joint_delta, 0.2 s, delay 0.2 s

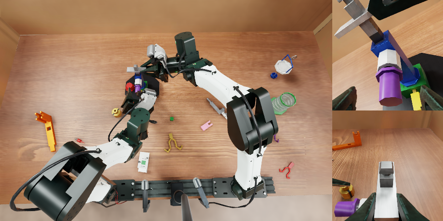R joints 26 124 90 1 -60 -29, 429 106 185, 3 96 -28, 100 -3 0, 20. L joints -35 91 21 51 -38 20, 359 137 129, 96 11 -25, -4 -86 -51, 64. Camera 61 25 785, 32 0 -95, -2 -100 -1

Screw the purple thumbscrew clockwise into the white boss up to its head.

R500500500500500500487 L563460474498665167501
